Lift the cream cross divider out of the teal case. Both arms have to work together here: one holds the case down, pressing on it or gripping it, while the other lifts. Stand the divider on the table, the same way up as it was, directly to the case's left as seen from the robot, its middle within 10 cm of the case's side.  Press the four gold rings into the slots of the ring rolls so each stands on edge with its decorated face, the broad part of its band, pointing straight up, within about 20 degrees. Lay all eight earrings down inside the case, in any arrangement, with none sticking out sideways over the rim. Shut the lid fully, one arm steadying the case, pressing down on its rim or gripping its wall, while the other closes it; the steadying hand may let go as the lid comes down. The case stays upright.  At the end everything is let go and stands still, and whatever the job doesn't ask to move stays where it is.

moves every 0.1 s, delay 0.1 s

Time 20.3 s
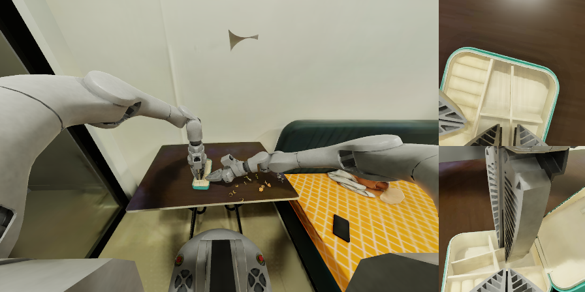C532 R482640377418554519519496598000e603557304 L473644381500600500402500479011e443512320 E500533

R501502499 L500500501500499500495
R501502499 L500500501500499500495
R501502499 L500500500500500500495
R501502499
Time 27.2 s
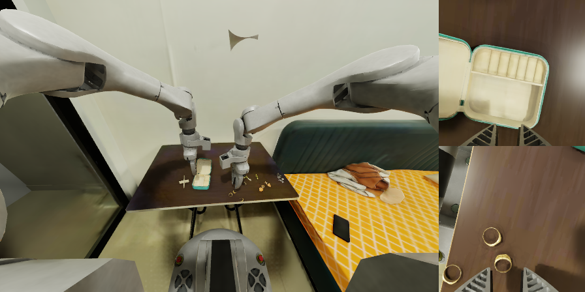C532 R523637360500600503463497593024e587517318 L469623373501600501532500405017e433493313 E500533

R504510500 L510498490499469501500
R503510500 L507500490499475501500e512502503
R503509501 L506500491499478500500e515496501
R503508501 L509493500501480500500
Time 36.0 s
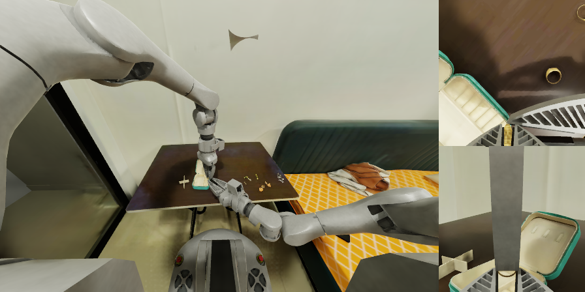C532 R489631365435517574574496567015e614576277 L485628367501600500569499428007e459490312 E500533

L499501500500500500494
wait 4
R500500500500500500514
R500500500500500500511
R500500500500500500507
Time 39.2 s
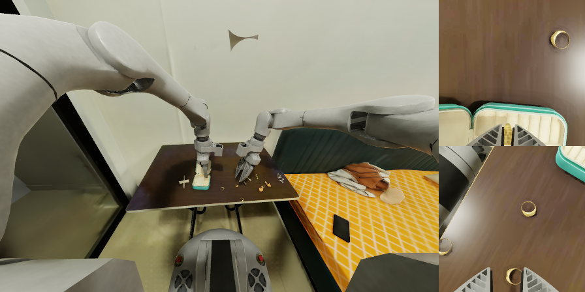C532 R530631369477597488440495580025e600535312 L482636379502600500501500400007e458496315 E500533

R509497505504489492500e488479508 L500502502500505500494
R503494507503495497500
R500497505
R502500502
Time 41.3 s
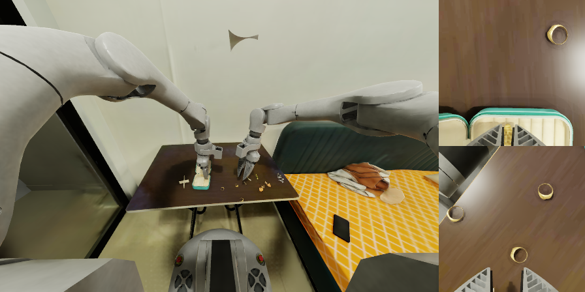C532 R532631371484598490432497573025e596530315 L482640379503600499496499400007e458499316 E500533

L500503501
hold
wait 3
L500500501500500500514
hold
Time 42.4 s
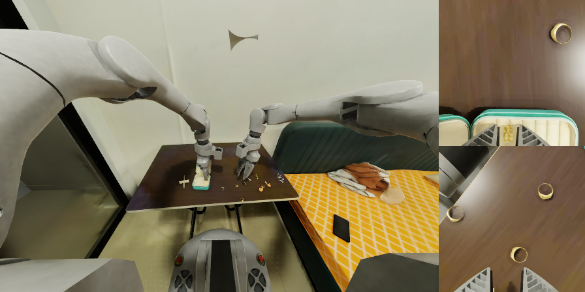C532 R532631371484598490432497573025e596530315 L482641380503600500496500400009e459500316 E500533

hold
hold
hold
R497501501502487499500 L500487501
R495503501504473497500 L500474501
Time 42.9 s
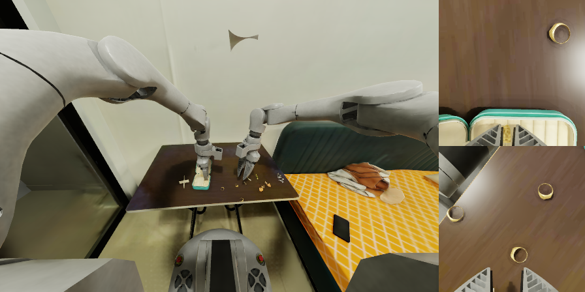C532 R532631372487599491424496565025e593531316 L482639380503600500496500400009e458498315 E500533

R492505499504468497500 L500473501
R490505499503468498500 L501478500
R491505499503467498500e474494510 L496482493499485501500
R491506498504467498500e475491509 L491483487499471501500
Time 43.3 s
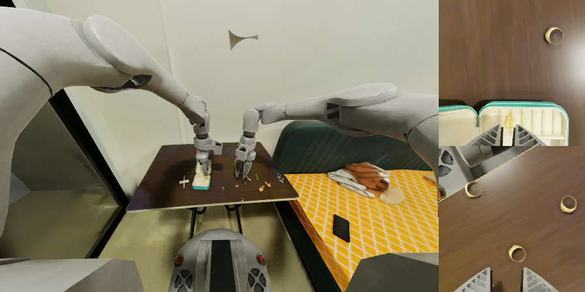C532 R530634371494599492403496524025e585531319 L481631378503600499509499400009e457492313 E500533

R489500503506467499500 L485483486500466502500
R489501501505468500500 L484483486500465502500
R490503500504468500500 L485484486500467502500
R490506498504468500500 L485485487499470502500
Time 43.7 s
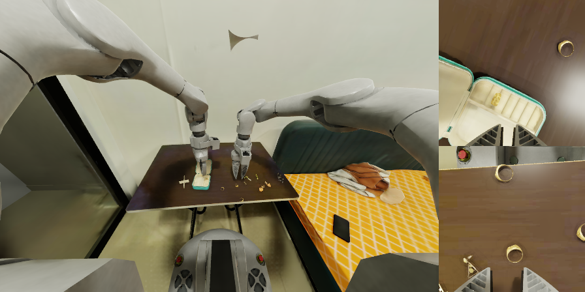C532 R528634373498600498401497484025e579531321 L476626372502600500550499414009e454488311 E500533

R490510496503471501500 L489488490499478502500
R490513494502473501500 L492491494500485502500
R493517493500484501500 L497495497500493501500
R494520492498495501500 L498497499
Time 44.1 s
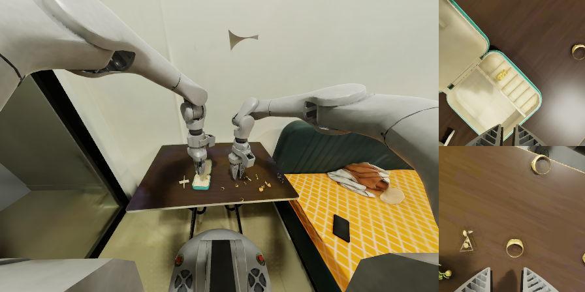C532 R526638373497600502413498451025e575533322 L473623369500600500569500427009e452486310 E500533

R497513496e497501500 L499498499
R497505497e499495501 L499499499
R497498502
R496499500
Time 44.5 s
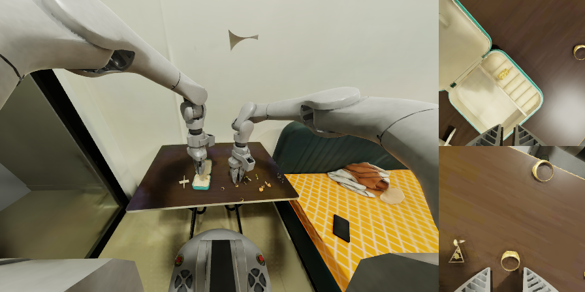C532 R526641372497600501413498450025e574535322 L473623369500600500569500427009e452486310 E500533

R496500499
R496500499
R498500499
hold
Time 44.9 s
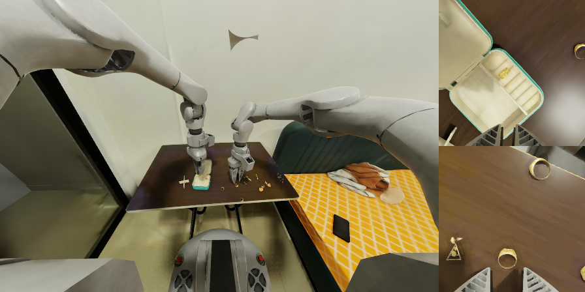C532 R525641372497600501413498450025e574534322 L473622369500600500569500427009e452486310 E500533

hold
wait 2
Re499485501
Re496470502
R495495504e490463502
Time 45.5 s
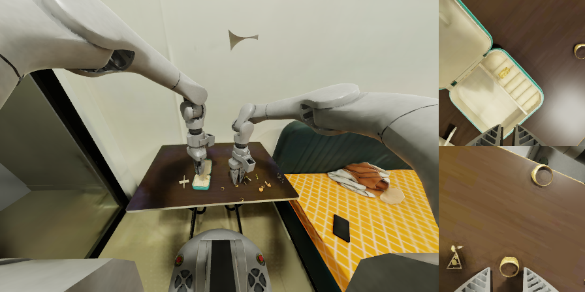C532 R526642371497600500413497451025e573530322 L473622369500600500569500427009e452486310 E500533

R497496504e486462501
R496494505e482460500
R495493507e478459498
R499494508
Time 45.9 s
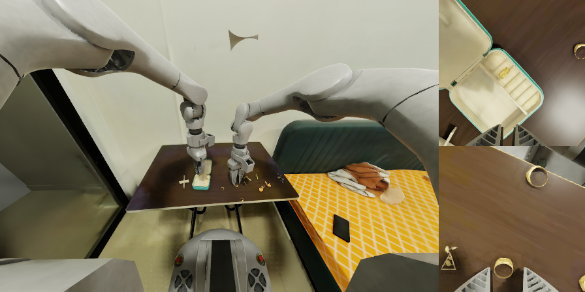C532 R525642370497600499413497450025e569520323 L473622369500600500569500427009e452486310 E500533

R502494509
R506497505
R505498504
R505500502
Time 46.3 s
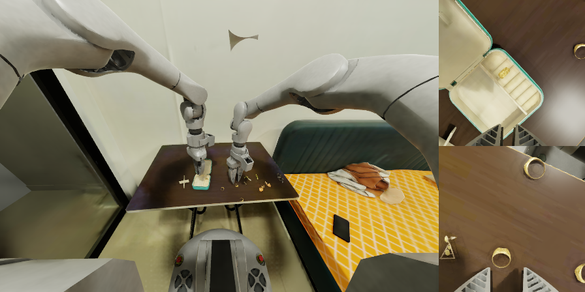C532 R524641372496600501414497450025e567516322 L473622369500600500569500428009e452486310 E500533

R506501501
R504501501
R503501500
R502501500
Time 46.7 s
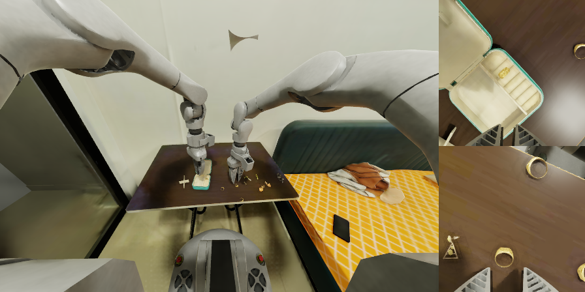C532 R525641372497600501413498450025e566514322 L473622369500600500569500428009e452486310 E500533

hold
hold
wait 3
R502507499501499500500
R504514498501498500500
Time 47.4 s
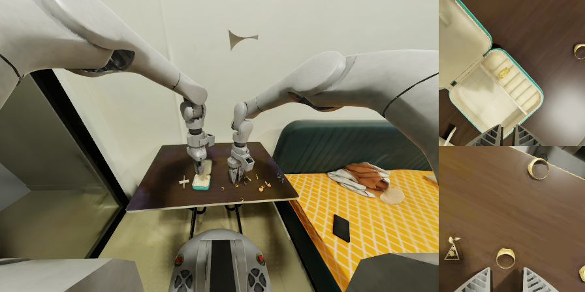C532 R525642372496600501414497450025e566515322 L473622369500600500569500428009e452486310 E500533

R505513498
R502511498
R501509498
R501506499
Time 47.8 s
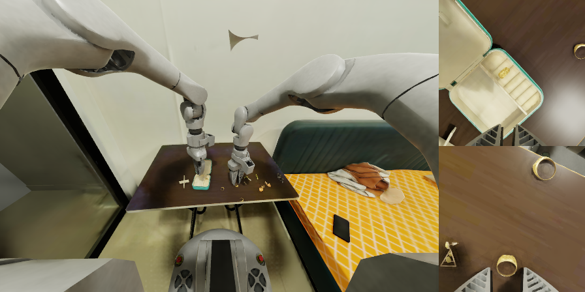C532 R526646371496600501414498449025e567516322 L473622369500600500569500428009e452486310 E500533

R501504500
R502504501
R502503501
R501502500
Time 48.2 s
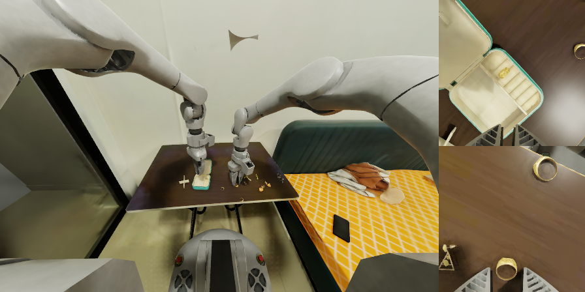C532 R526647372496600501414498449025e566517323 L473622369500600500569500428009e452486310 E500533

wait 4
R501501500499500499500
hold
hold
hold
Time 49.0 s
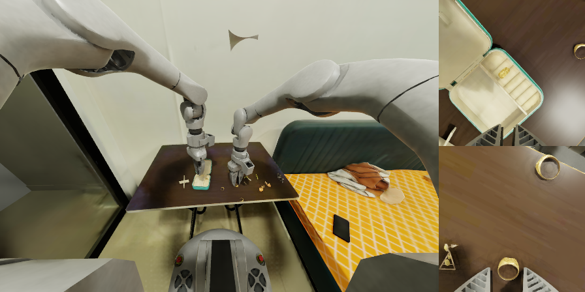C532 R526647372497600501414498449025e566518323 L473622369500600500569500428009e452486310 E500533

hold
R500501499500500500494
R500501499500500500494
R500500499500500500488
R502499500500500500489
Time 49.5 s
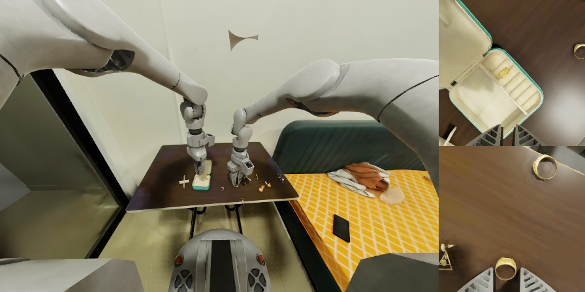C532 R525647372497600501414498449016e566517323 L473622369500600500569500428009e452486310 E500533

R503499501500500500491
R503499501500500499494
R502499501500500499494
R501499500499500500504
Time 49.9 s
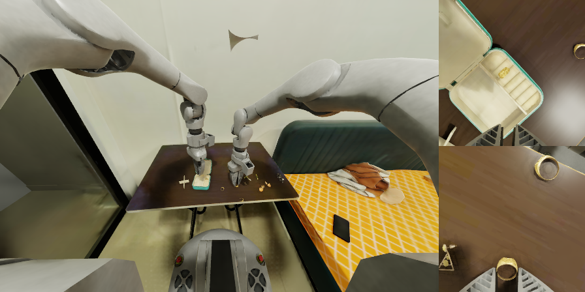C532 R526647372497600501414498448016e566518323 L473622369500600500569500428009e452486310 E500533

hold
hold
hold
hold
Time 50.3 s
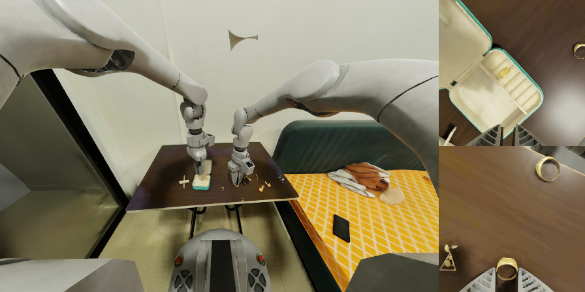C532 R526647372497600501414498448016e566518323 L473622369500600500569500428009e452486310 E500533

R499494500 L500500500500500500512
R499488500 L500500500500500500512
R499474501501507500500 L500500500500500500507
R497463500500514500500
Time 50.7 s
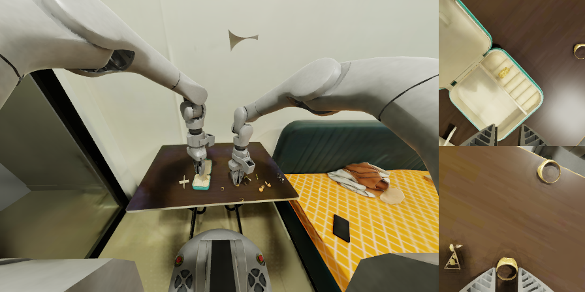C532 R525641371497600500411497455016e566514322 L473622369500600500569500428019e452486310 E500533

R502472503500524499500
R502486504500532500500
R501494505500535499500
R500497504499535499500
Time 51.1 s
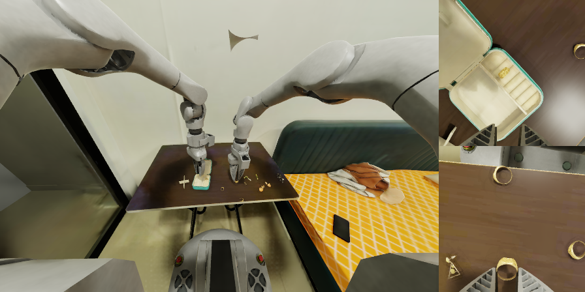C532 R524636371497600499400496493016e568509321 L473622369500600500569500428019e452486310 E500533

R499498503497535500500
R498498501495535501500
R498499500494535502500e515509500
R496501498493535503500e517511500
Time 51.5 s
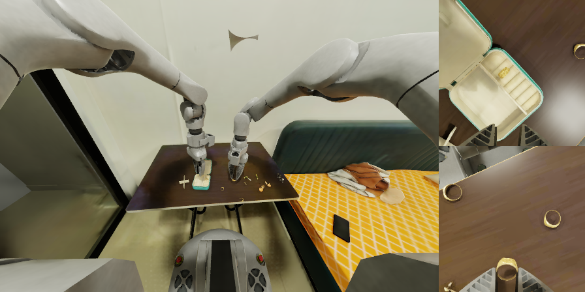C532 R522634371493600494412496548016e573509321 L473622369500600500569500428019e452486310 E500533

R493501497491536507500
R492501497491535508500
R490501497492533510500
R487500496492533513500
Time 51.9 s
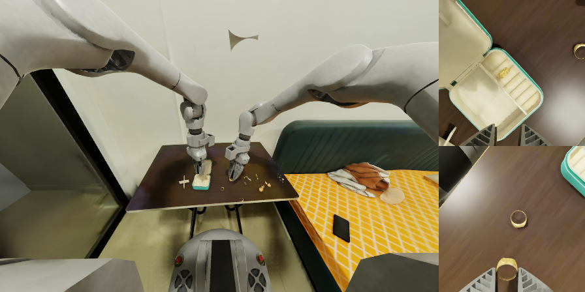C532 R517635370475596489446495584016e582512319 L473622369500600500569500428019e452486310 E500533

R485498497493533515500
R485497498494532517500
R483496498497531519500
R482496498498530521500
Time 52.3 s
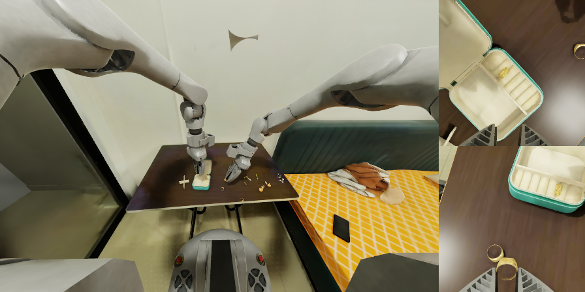C532 R510634370452588498484494599016e594514314 L473622369500600500569500428019e452486310 E500533

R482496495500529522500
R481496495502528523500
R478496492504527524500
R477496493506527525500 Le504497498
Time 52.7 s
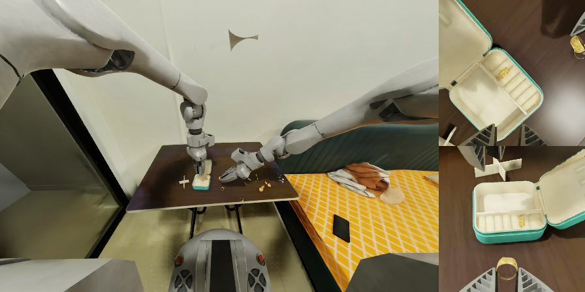C532 R502632370431568525526492596016e609522305 L473622369500600500569500428019e453486310 E500533

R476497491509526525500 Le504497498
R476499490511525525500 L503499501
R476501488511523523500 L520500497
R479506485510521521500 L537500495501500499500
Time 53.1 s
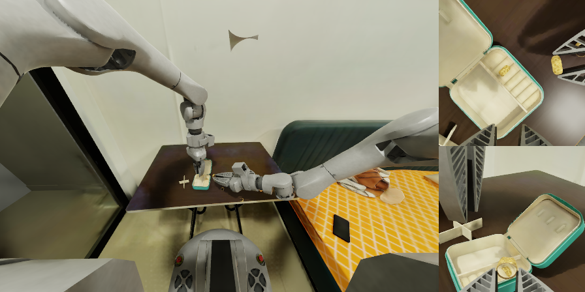C532 R493628369428534560561491579016e614544298 L475622368500600500569500428019e455486310 E500533

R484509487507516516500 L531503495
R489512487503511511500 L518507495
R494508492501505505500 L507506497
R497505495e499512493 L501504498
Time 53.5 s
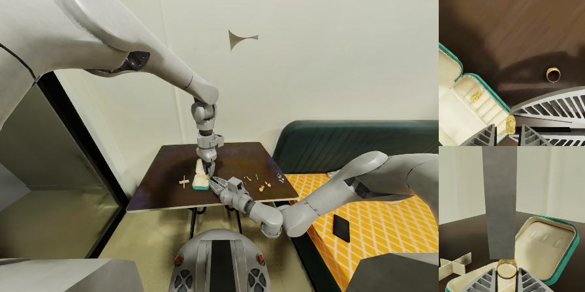C532 R488630365435517574574496567016e608564295 L486623367501600501569500427019e460486310 E500533

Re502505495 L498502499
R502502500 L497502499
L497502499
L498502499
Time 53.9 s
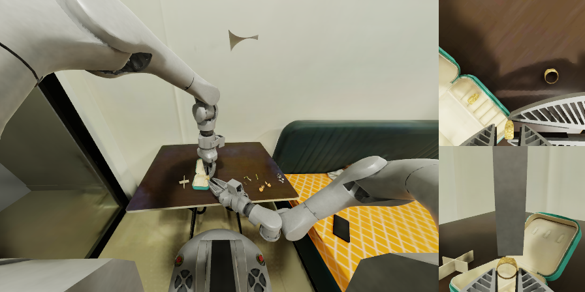C532 R488631365435517574574496567016e608566294 L486623367501600501569500427019e460487310 E500533

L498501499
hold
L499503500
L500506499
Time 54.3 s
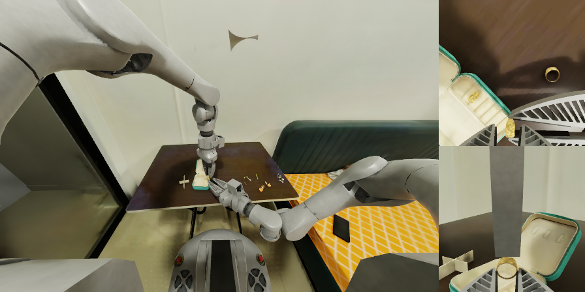C532 R489630365435517574574496567016e608566294 L485624367500600500569500428019e461487310 E500533

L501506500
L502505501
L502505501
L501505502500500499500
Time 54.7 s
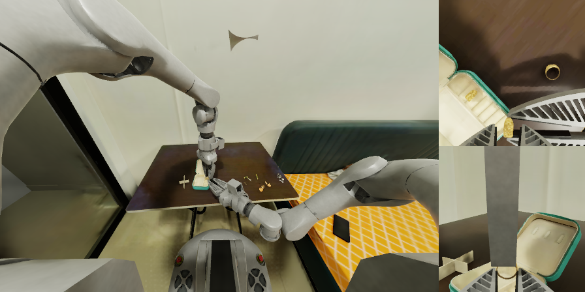C532 R488630365435517574574496567016e608566294 L485626366500600500569500428019e461488311 E500533

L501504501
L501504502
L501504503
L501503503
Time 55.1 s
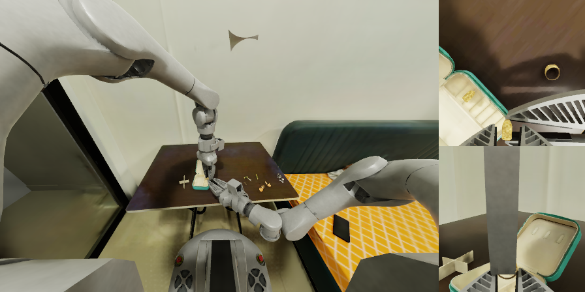C532 R489631365435517574574496567016e608566294 L485627366500600499569499428019e461489311 E500533

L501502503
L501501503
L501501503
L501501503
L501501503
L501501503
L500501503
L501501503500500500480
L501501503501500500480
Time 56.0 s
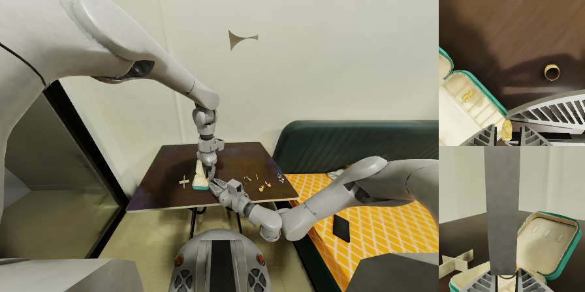C532 R489631365435517574574496567016e608566294 L485627366501600499569499428007e461489311 E500533

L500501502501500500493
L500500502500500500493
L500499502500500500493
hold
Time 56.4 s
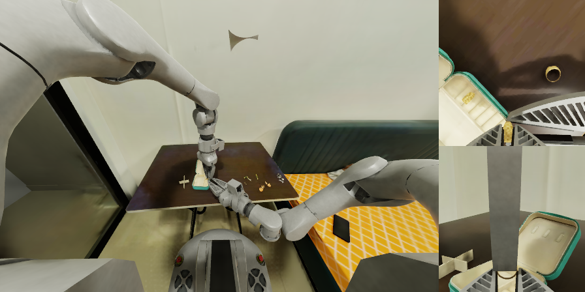C532 R489631365435518574574496567016e608566294 L485627366500600499570499428007e461490311 E500533

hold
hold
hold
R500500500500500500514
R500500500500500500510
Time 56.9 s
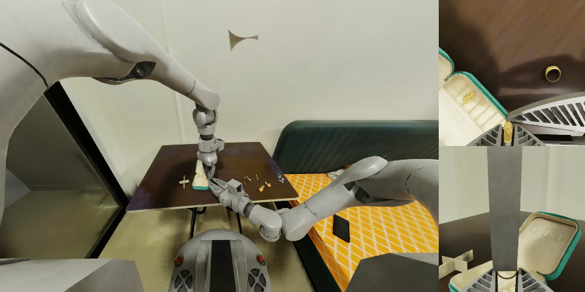C532 R489630365435517574574496567022e608566294 L485627366500600499570499428007e461490311 E500533

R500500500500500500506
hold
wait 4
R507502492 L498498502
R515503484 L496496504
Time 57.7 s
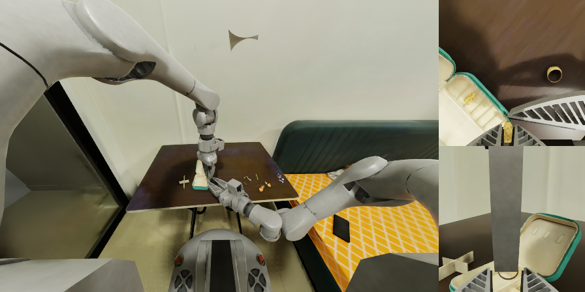C532 R489630364434517573574496567025e610563293 L485627367500600500569500428007e461490311 E500533

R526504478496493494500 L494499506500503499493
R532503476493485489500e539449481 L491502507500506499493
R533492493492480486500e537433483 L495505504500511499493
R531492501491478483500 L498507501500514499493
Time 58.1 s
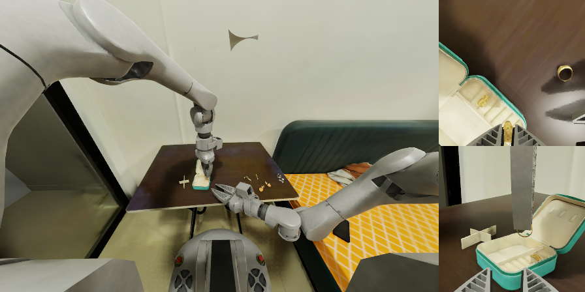C532 R499634353424534556558496581025e619549289 L482627371500600501562500421007e459490312 E500533

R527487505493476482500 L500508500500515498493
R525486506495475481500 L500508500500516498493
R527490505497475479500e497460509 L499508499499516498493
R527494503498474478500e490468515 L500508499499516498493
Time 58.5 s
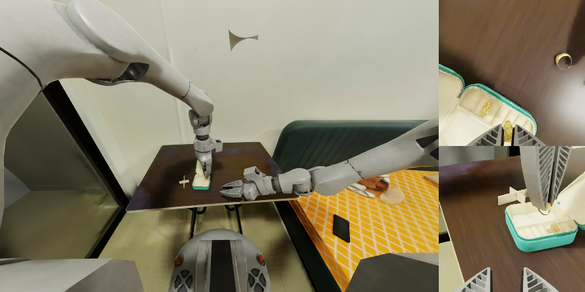C532 R508631351422559521522494597025e622527291 L481630372502600501542500409007e457490312 E500533

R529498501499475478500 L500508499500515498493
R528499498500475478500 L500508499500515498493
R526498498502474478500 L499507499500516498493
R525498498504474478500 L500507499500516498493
